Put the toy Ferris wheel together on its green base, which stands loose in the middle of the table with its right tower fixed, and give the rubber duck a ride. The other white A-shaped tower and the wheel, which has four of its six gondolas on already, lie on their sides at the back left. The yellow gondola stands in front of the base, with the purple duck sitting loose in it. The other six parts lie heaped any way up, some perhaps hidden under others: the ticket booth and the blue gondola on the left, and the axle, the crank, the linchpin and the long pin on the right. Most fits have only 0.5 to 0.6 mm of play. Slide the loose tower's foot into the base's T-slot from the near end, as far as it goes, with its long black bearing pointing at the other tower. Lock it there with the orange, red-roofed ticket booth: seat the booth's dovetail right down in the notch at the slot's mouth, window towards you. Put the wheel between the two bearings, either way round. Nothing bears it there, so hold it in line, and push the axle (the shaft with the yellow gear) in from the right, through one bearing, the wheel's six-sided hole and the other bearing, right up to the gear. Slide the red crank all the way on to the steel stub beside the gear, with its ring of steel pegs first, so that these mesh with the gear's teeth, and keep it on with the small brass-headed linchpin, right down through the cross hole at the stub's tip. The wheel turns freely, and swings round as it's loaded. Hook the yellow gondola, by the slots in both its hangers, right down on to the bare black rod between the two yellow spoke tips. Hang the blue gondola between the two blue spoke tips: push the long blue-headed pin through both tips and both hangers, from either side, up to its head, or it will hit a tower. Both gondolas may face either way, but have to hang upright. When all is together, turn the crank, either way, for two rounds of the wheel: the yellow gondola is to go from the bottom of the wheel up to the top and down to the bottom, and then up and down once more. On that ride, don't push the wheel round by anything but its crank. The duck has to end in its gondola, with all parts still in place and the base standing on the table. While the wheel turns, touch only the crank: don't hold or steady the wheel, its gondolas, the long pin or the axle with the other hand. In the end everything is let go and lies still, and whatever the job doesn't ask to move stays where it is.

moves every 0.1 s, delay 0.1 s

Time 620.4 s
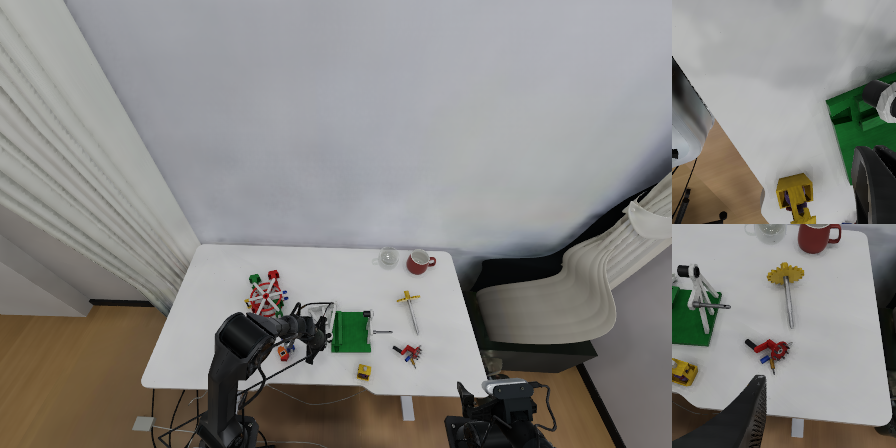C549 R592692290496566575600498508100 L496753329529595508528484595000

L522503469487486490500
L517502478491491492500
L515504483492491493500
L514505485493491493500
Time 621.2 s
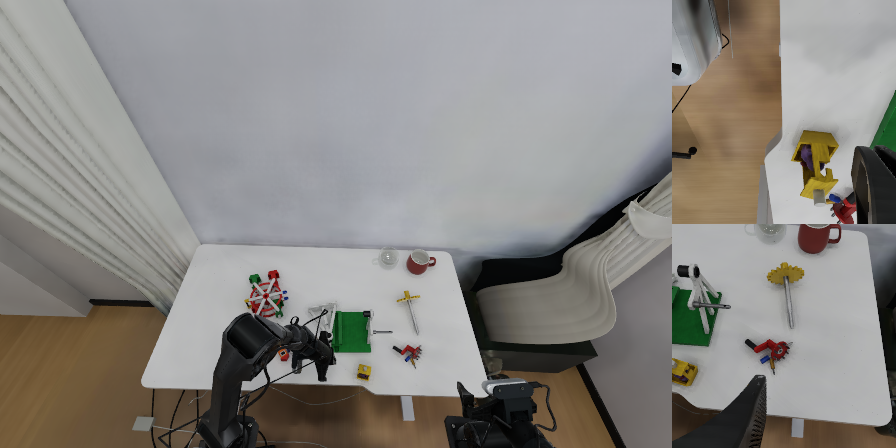C549 R592692290496566575600498508100 L504756317541591499501501600000

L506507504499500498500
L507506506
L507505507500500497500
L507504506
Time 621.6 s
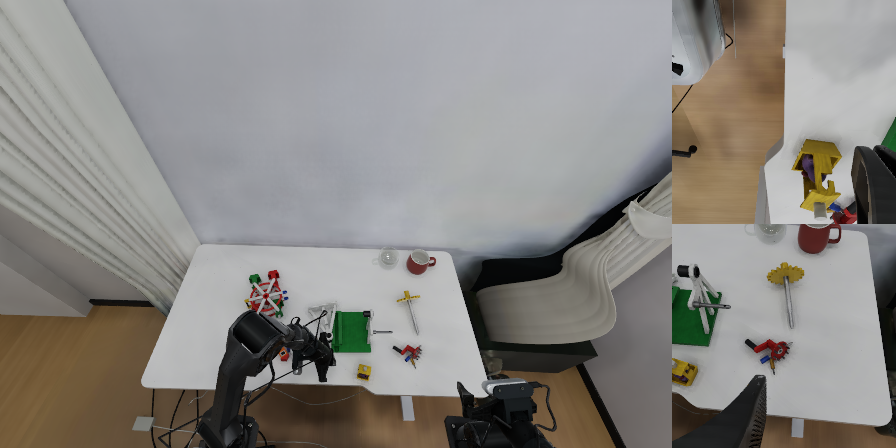C549 R592692290496566575600498508100 L504759318541591497499503600000

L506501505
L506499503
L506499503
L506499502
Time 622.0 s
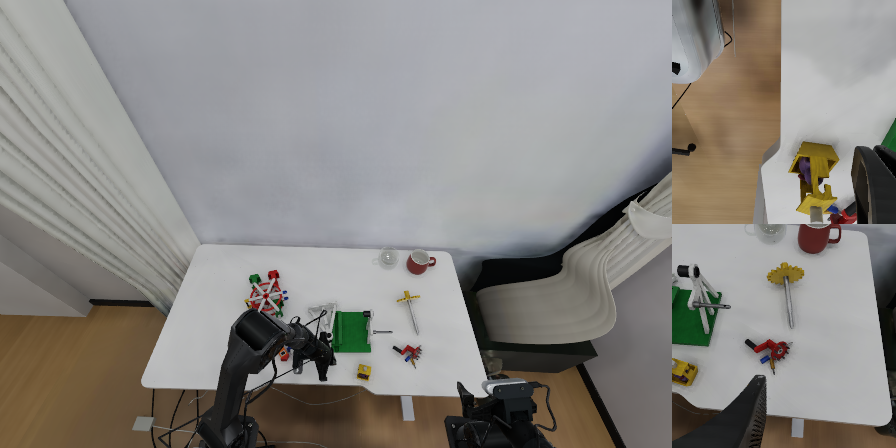C549 R592692290496566575600498508100 L504760318542591497499504600000

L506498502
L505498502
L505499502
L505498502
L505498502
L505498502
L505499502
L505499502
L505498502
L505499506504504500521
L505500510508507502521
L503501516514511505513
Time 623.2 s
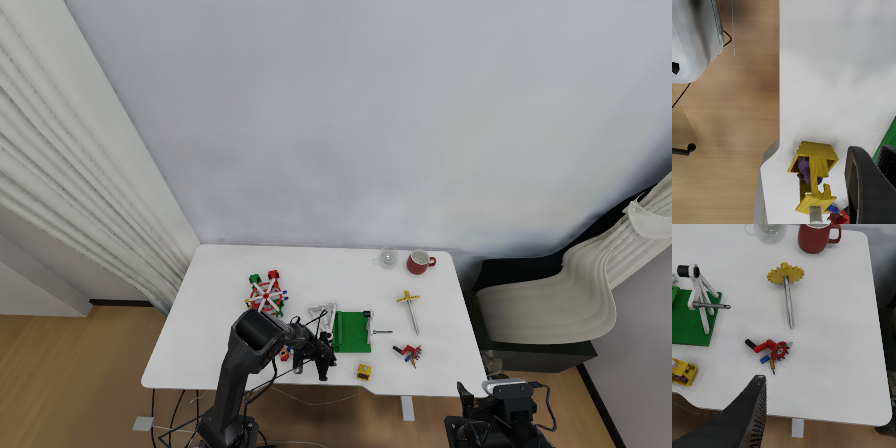C549 R592692290496566575600498508100 L505760319542591498500502600014

L502502520517513507500
L500502522518515509500
L500501523519515509500
L499500523518515510500
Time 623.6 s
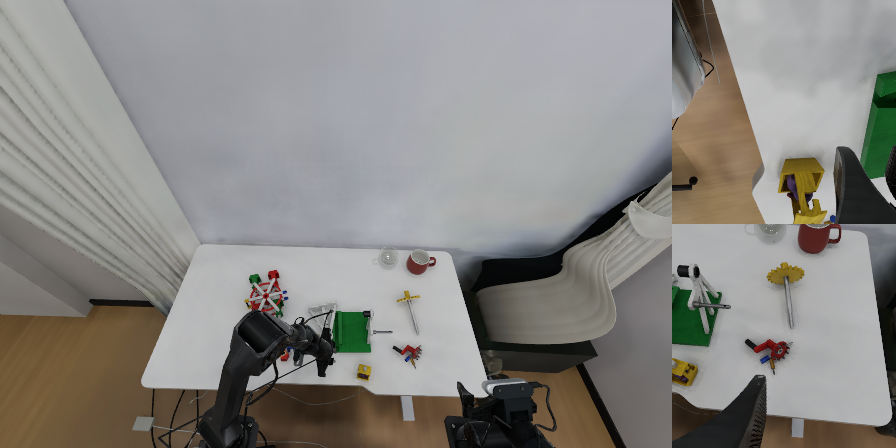C549 R592692290496566575600498508100 L504761324535593508513487598020

L499499522518516511500
L499497523518515512500
L499496523518516513500
L499494523518517513500
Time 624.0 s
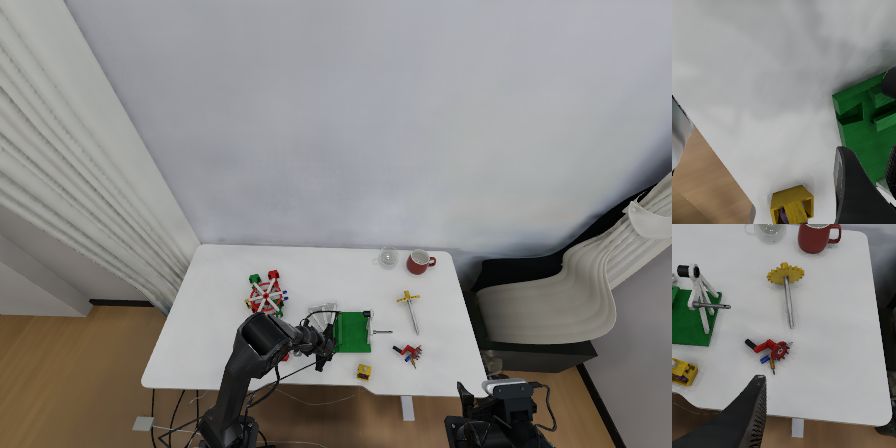C549 R592692290496566575600498508100 L502761330527594520530472591020

L499493522517516514500
L499492521516515514500
L498491521515515515500
L497491519515514516500
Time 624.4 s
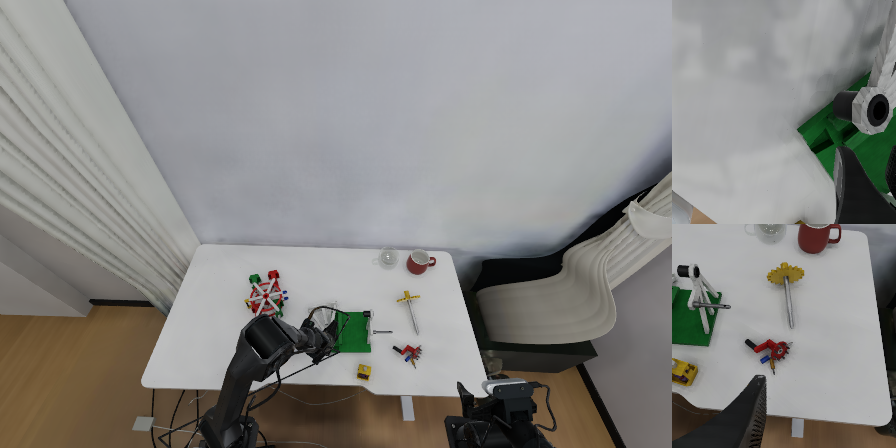C549 R592692290496566575600498508100 L501759336518593533549463579020

L497491519514514517500
L496491517513514517500
L496492516513514518500
L495493515512513519500
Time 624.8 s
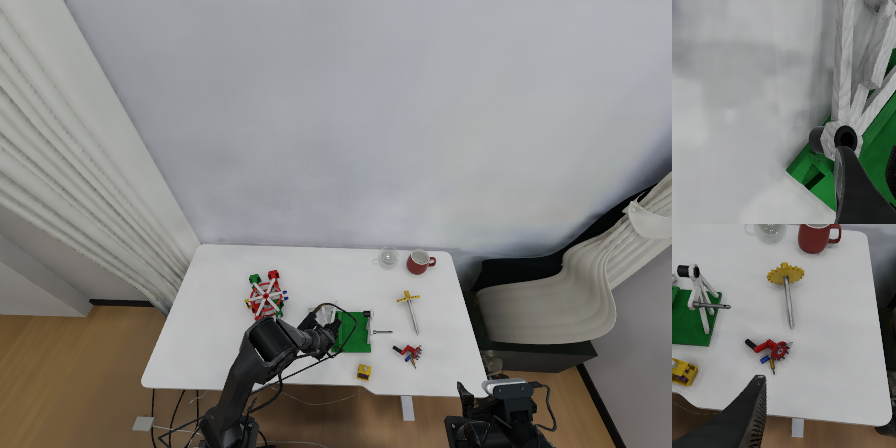C549 R592692290496566575600498508100 L498757341508590544567463565020

L496493515511513520500
L496494515511513520500
L496495514511513520500
L498498514511513520500
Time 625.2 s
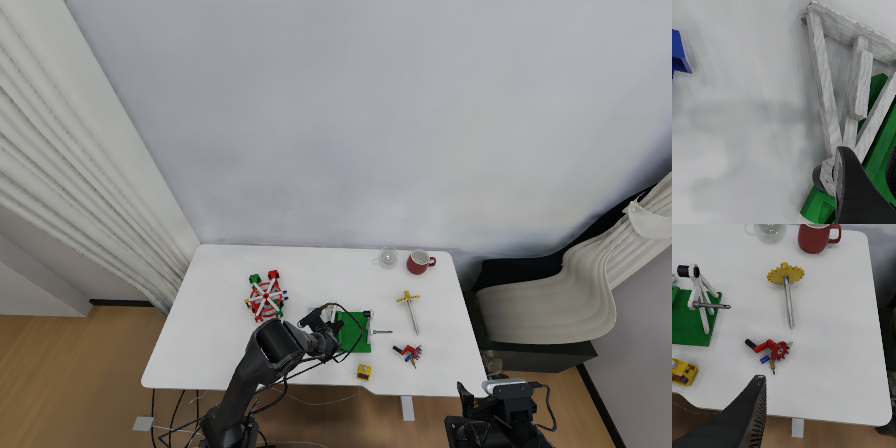C549 R592692290496566575600498508100 L496756345496585553581471551020

L500500515512513520500
L503502515512513518500
L506503513511511515500
L507503512509510511500
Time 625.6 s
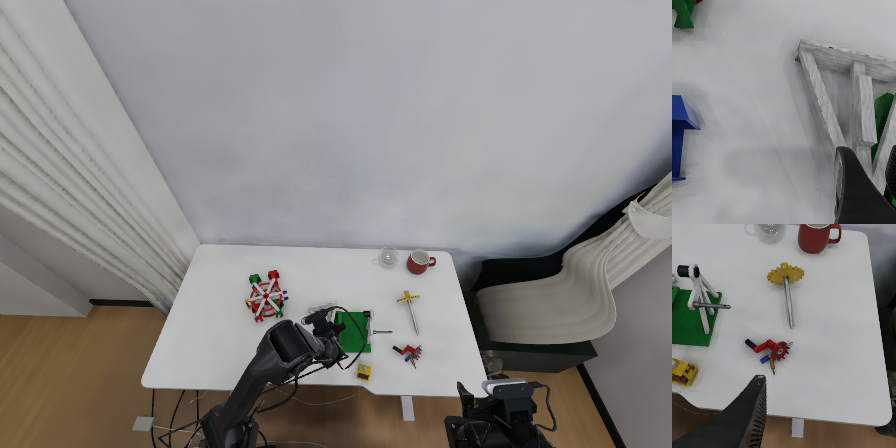C549 R592692290496566575600498508100 L494758349487577563591484538020

L507501510507508508500
L508501509507507507500
L510501508508507507500
L510501508508508507500
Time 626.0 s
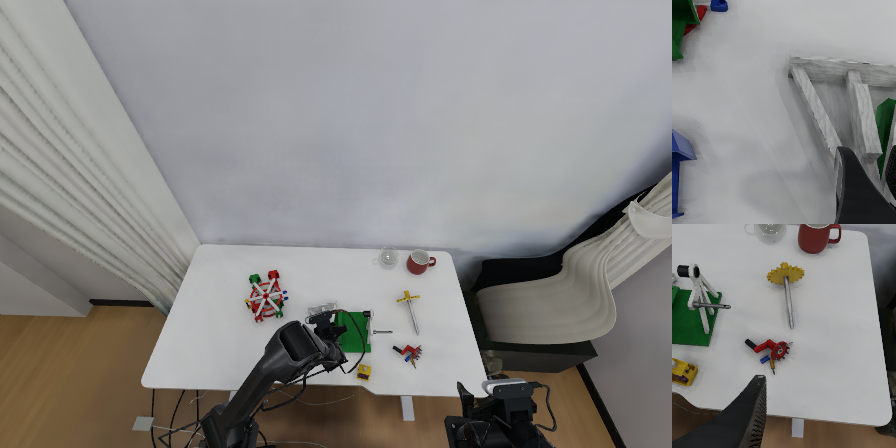C549 R592692290496566575600498508100 L494760351485571569595491530020

L510500507507507506500
L508498506506505504500
L507496505504503502500
L507495504503502501500
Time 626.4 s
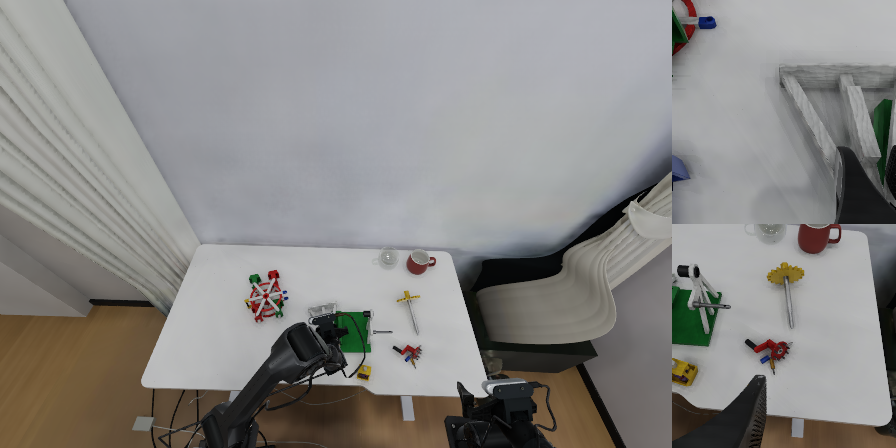C549 R592692290496566575600498508100 L495762352486567573597495524020

L507496504503501500500
L506496503503501500500
L505496503503501501500
L505496503502502501500
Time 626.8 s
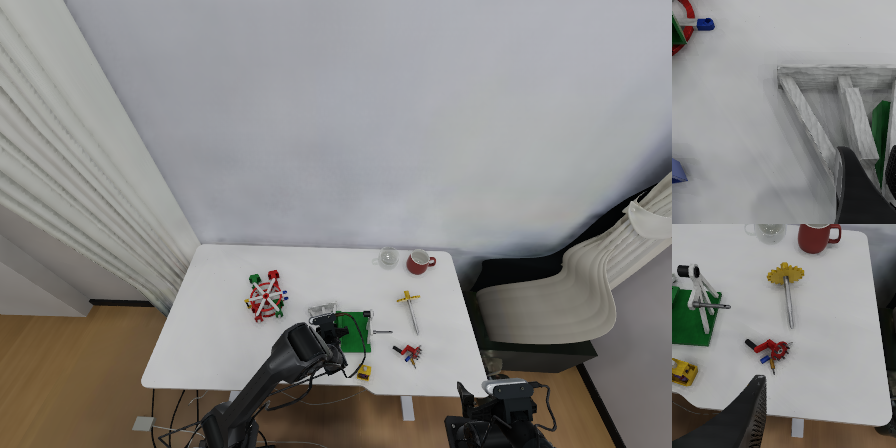C549 R592692290495566575600498508100 L495762353486567573597495524020

L506496503502502501500
L506496503
L506496503
L506496503
L506496503
L504496502
L502498501
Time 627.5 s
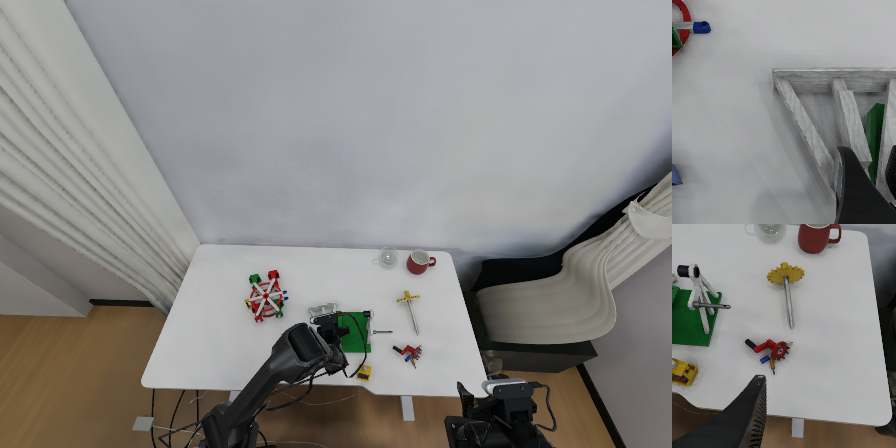C549 R592692290495566575600498508100 L496761353486566574597494523020

hold
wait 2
L498505509
L497510515502500501500
L496510515
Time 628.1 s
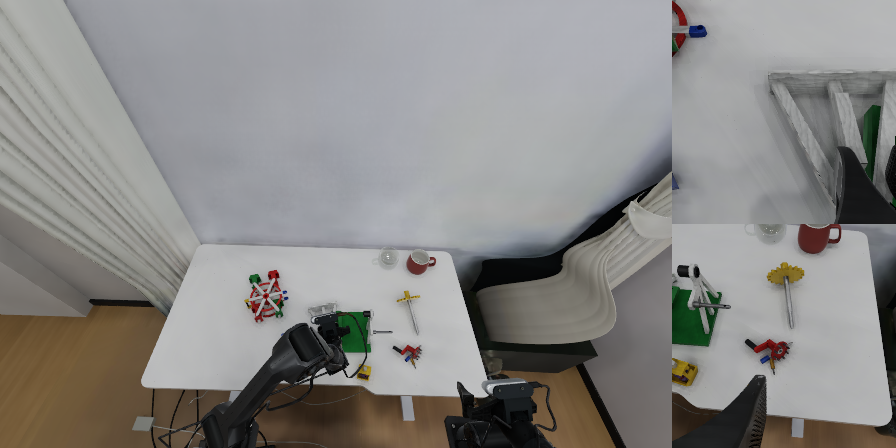C549 R592692290495566575600498508100 L497762354487565575597495522020

L495510515
L495509514
L496509513
L497506509
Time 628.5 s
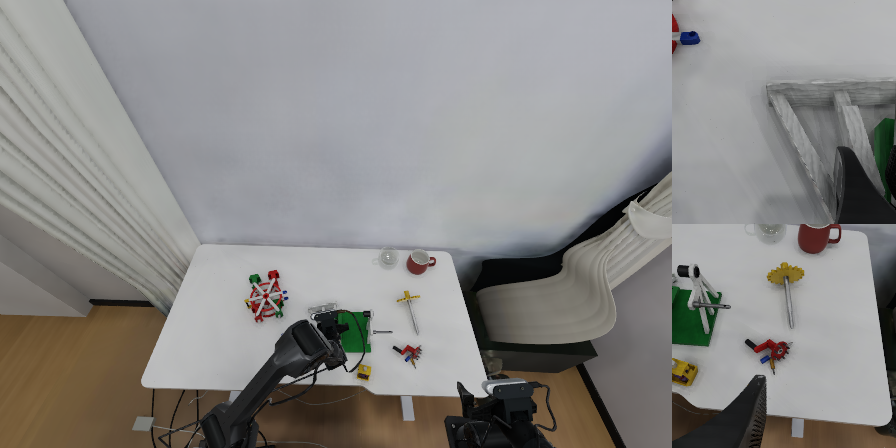C549 R592692290495566575600498508100 L496766359486564575598496521020

L497505507
L498505507
L497506507
L497506507
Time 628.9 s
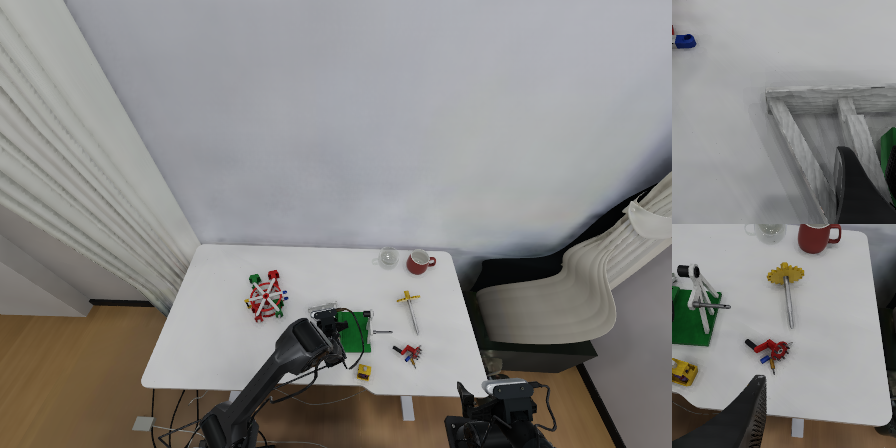C549 R592692290495566575600498508100 L495767361486564576598496521020

L497507507
L498506506
L499504504
L499503502
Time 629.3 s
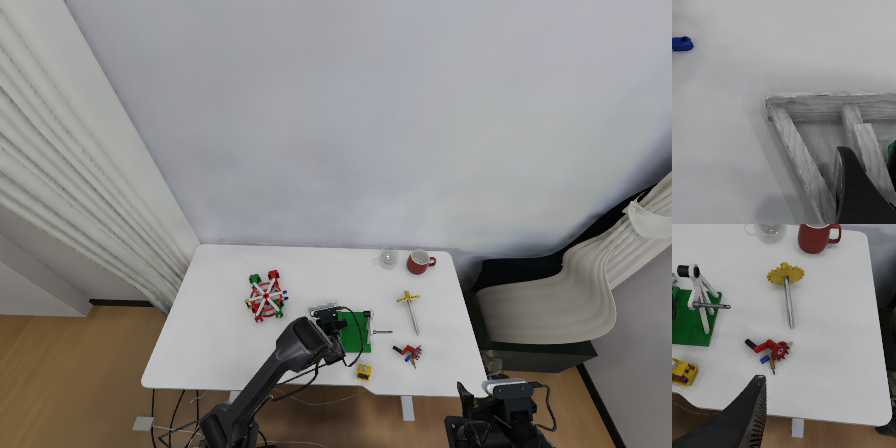C549 R592692290495566575600498508100 L495769363486563576598496522020

L499502501
L499502500
L499502500
L499502500
L499502500
L499502500
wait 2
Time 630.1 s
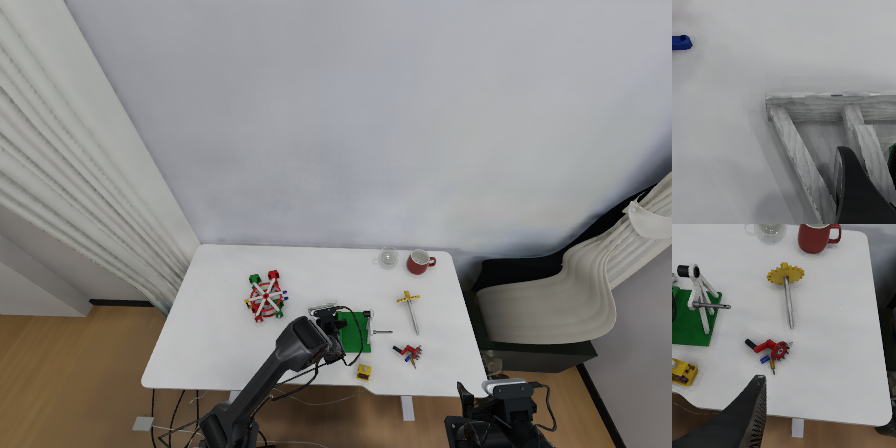C549 R592692290495566575600498508100 L495769363486564576597496522020

hold
hold
L500501500499500500479
L500501500499501500479
L501501499500501500490
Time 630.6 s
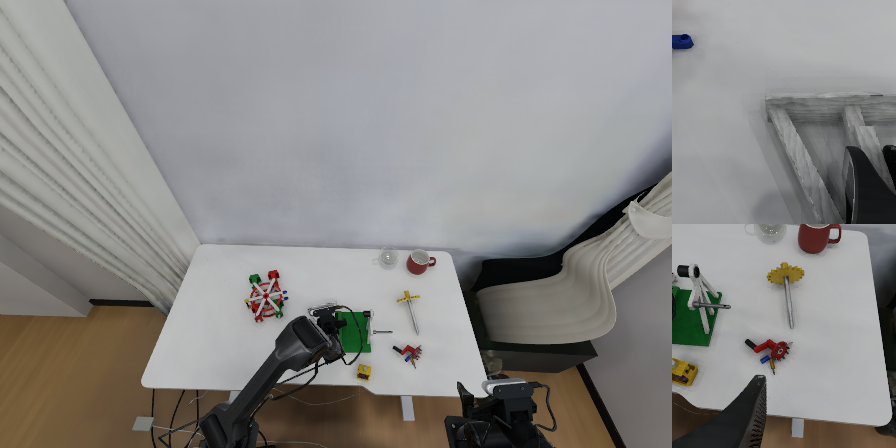C549 R592692290495566575600498508100 L494769364486564575597495522011

L501500499500501500490
L501500499499500500490
L500501498
hold
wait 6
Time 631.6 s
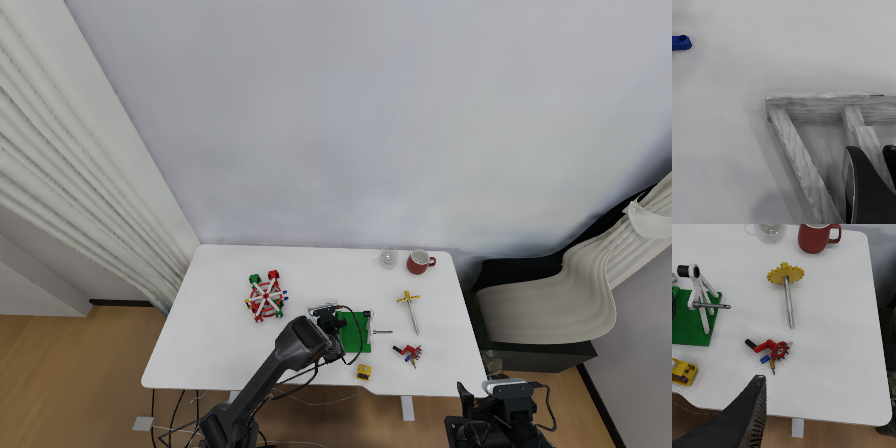C549 R592692290495566575600498508100 L495769364486564575597496522011

L500491498
L500481497
L500472497
L499465500
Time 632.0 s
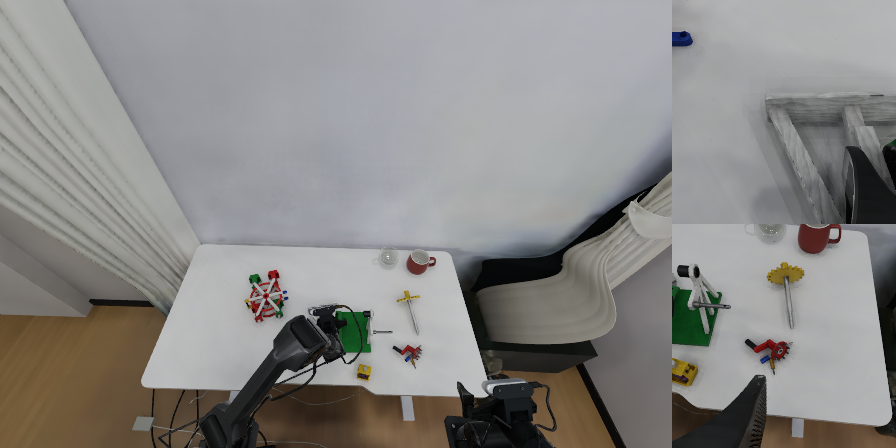C549 R592692290495566575600498508100 L495767363487566574597495522011

L499473502
L498484502
L498492501
L498495501
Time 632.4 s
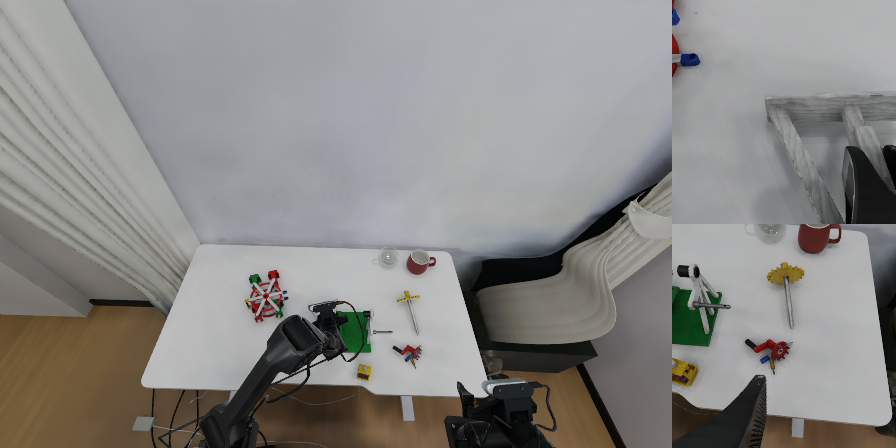C549 R592692290495566575600498508100 L495761363487566574597495522011

L498494501
L498494501
L498494502
L499493502
L499494502
L499494502
L499493502
L499493502
L499494502
L500491502502498496490
L501488501500495491490
L504484500498492486490
L505482500497490482490
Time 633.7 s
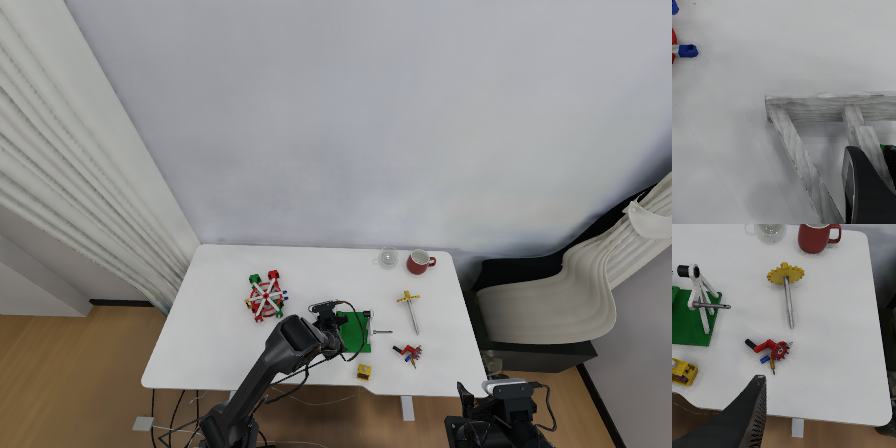C549 R592692290495566575600498508100 L496760362489569572597490524011

L505481499497489480490
L505480498496489479490
L506479497496489479490
L507479497496489479490
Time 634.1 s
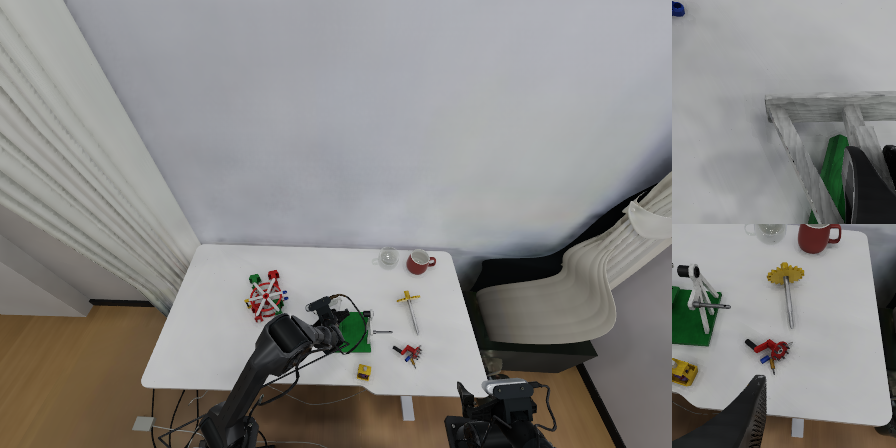C549 R592692290495566575600498508100 L500755361498575567589471535011

L508480496495489479490
L507480495494489479490
L506482492493489480490
L505485490492489480490
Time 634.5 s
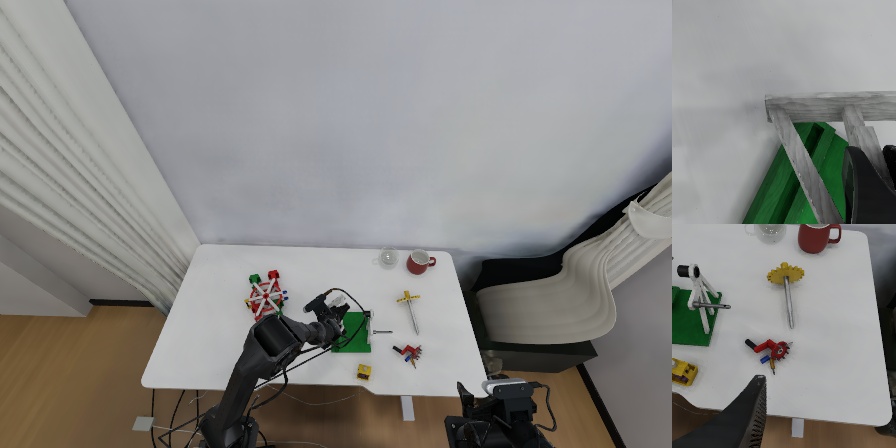C549 R592692290495566575600498508100 L504749358510579561575455548011

L505489487490489481490
L504491485489489481490
L503494483488489482490
L502497481487488483490
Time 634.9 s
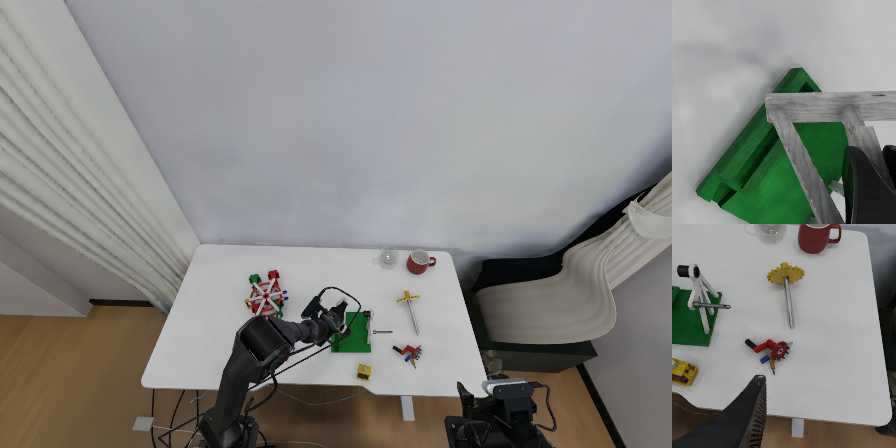C549 R592692290495566575600498508100 L506746353521583552558447562011

L501501478486489485490
L501503476485489486490
L499506474484488487490
L498508473483488488490
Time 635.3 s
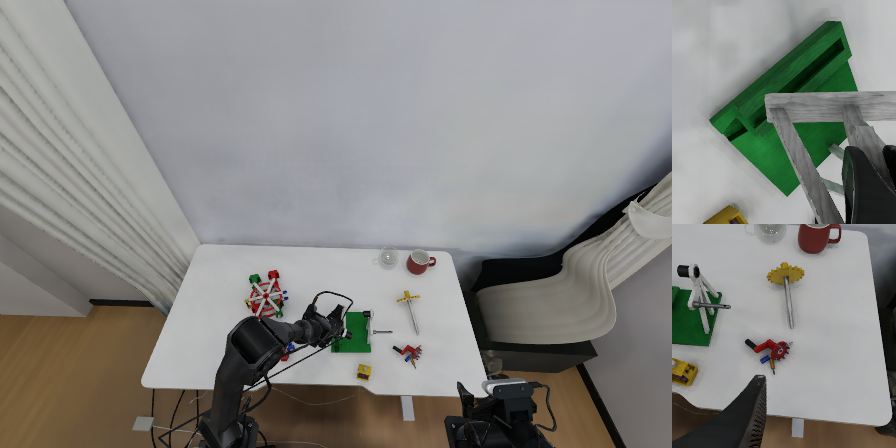C549 R592692290495566575600498508100 L508747345530587540541451577011

L497511470481488489490
L496513468480488490490
L495513467480488492490
L494512466480488493490
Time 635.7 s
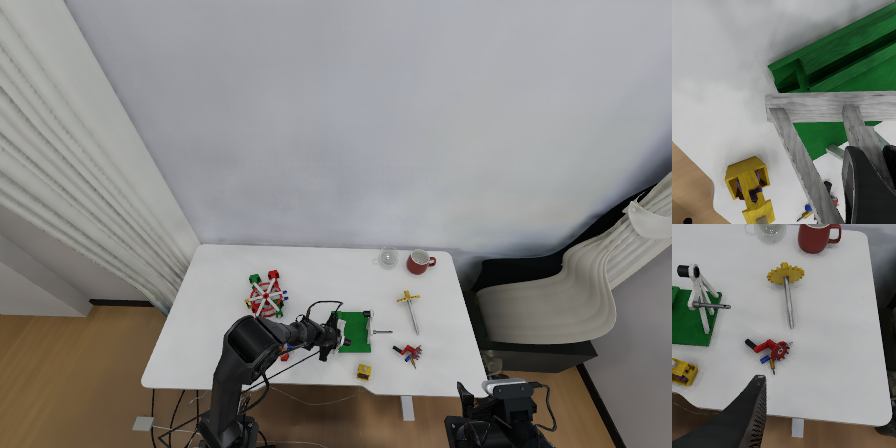C549 R592692290495566575600498508100 L507751334537590525524465591011

L494511466480489493490
L495509468482489494490
L496506478487492496490
L497505482488491496490
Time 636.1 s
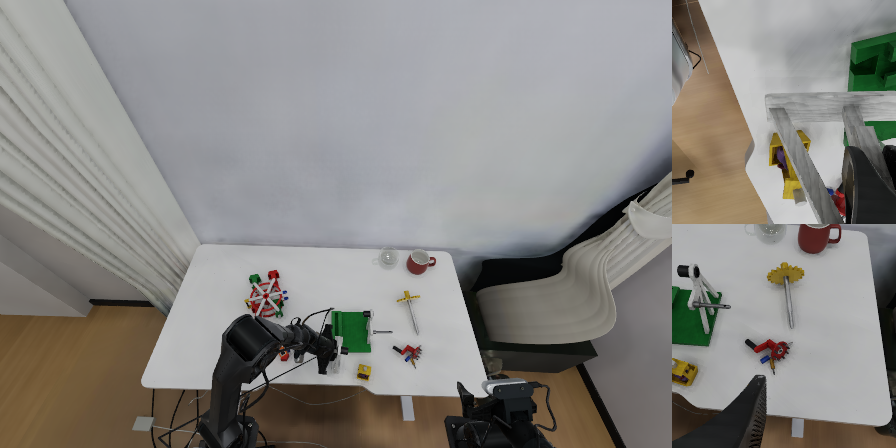C549 R592692290495566575600498508100 L506754323542590509512484598011

L497505484489491496490
L497506484489492497490
L497506489492494498490
L497509495495496499490
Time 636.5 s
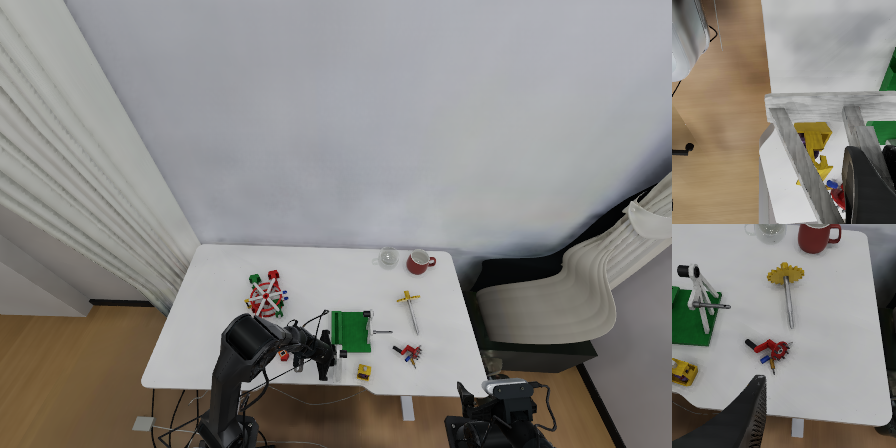C549 R592692290495566575600498508100 L506754318546589503503495600011

L497511500496497500490
L497512501497498501490
L498511503
L500510505498499500490
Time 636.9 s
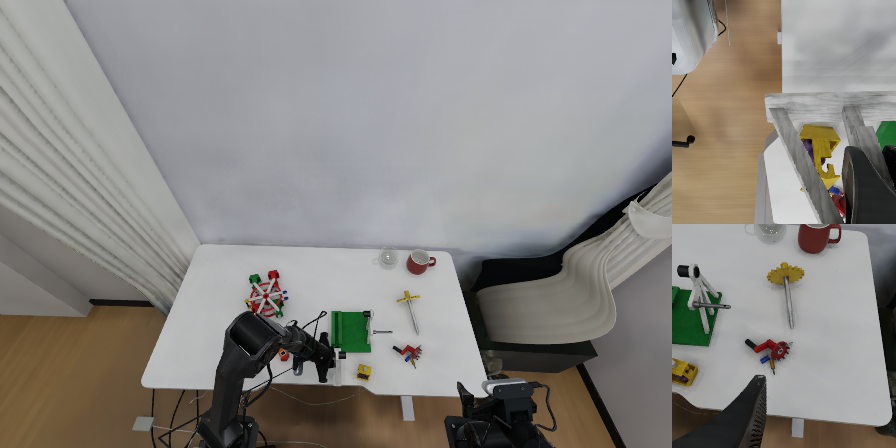C549 R592692290495566575600498508100 L505757317546589500500500600011

L500509507
L500507505
L500504504
L500503503
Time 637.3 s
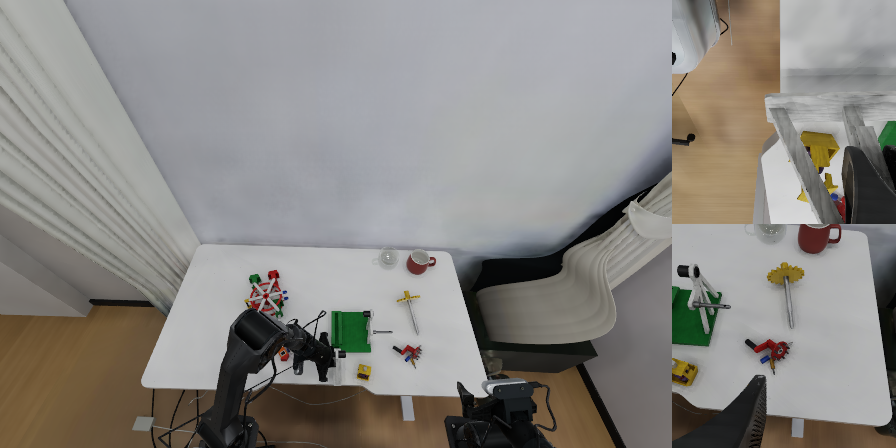C549 R592692290495566575600498508100 L506759318547588498500502600011

L500502503
L499502503
L499502503
L499502503
L500502503
L500502503
L500502502
L499501502
